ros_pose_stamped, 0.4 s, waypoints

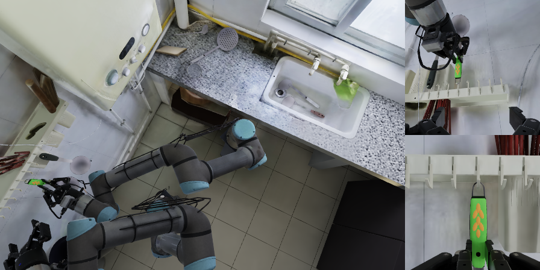R 399 519 664, 94 34 1, 34 -94 0, 20. L 223 561 893, 82 7 -57, -9 100 0, 88. Camera -74 72 1764, 15 -14 -98, -70 -72 0
right_pose: {position: {x: 0.3987, y: 0.5189, z: 0.6637}, orientation: {x: -0.691, y: -0.122, z: -0.702, w: 0.122}}
right_gripper: {position: 0.0202}
left_pose: {position: {x: 0.2225, y: 0.5607, z: 0.8930}, orientation: {x: -0.041, y: 0.886, z: 0.020, w: 0.461}}
left_gripper: {position: 0.0876}

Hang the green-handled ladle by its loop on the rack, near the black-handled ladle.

right_pose: {position: {x: 0.3925, y: 0.5140, z: 0.6616}, orientation: {x: -0.691, y: -0.122, z: -0.702, w: 0.123}}
right_gripper: {position: 0.0417}
left_pose: {position: {x: 0.2225, y: 0.5608, z: 0.8929}, orientation: {x: -0.041, y: 0.886, z: 0.021, w: 0.461}}
